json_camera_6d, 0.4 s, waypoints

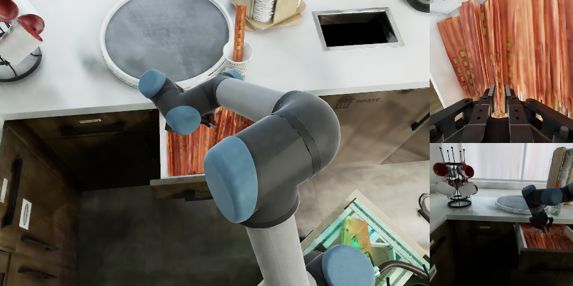R -19 -67 1122, 51 31 80, -85 4 52, 13. Camera 918, 0 -45 -90
{"arm": {"position": [-0.019, -0.067, 1.122], "rotation": [-0.125, 0.950, -0.286, -0.853, 0.044, 0.520], "gripper": 0.013}}

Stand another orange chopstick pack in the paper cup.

{"arm": {"position": [0.012, -0.050, 1.174], "rotation": [-0.083, 0.933, -0.350, -0.859, 0.111, 0.500], "gripper": 0.013}}
